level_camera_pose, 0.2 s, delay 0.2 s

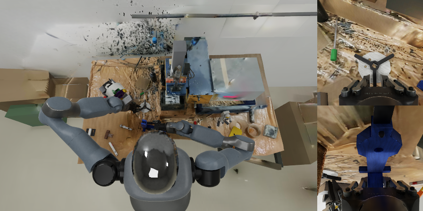R -108 1253 325, -85 49 19, -22 0 -98, 34. L -149 1257 461, 44 87 23, 49 -1 -87, 24. Camera 1283, -1 93 36, 100 1 0
R473813331415549519478500402034 L463814365544587523549499413024

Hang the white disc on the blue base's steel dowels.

R473813331415549519478500402018 L464816366544586523549499413025
